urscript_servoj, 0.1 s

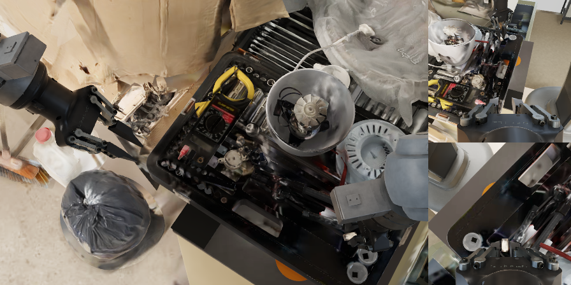R joints -114 -70 54 114 53 -13 -27, 355 -139 9, -3 6 -100, 88 47 0, 16. L joints 15 -4 20 -110 -42 13 70, 348 215 146, 0 -69 -72, -100 0 0, 23. Camera 99 15 874, 38 12 -92, 29 -96 0
servoj([-1.9923, -1.2165, 0.9366, 1.9922, 0.9229, -0.2283, -0.4799]) # right
rq_move(214) # right
servoj([0.2697, -0.0729, 0.3449, -1.9117, -0.7289, 0.2305, 1.2252]) # left
rq_move(197) # left

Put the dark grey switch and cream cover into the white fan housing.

servoj([-1.9638, -1.2164, 0.9468, 1.9852, 0.9327, -0.2207, -0.5132]) # right
rq_move(224) # right
rq_move(196) # left
